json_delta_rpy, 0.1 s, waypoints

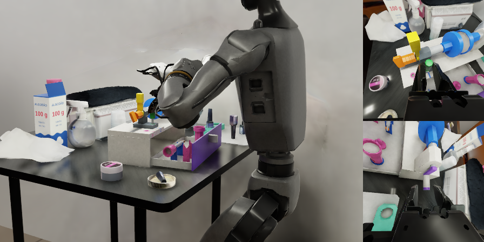R 332 -159 114, 31 66 -69, 86 13 50, 32. L 275 73 137, 77 -15 -62, -20 -98 0, 13. Camera -322 1008 340, 47 -86 -21, -88 -48 1

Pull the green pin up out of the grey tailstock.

{"right": {"position": {"x": 0.8, "y": -1.0, "z": 0.4}, "rotation": {"roll": 0.3, "pitch": -0.2, "yaw": 0.4}}, "left": {"position": {"x": -5.3, "y": 35.3, "z": -0.4}, "rotation": {"roll": 0.4, "pitch": -0.4, "yaw": 0.7}, "grip": 0.00}}
